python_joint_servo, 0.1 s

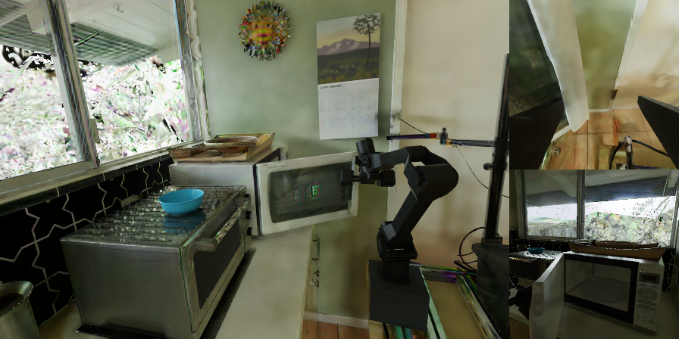R joints -68 58 40 -16 14 9, 83 -320 184, 8 -84 -53, -100 -9 -1, 86. Camera 103 754 499, 38 -90 -22, -92 -37 -7
arm.servo_j([-1.188, 1.006, 0.707, -0.278, 0.248, 0.164])
arm.gripper.move(0.086)

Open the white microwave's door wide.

arm.servo_j([-1.185, 0.947, 0.690, -0.335, 0.271, 0.182])
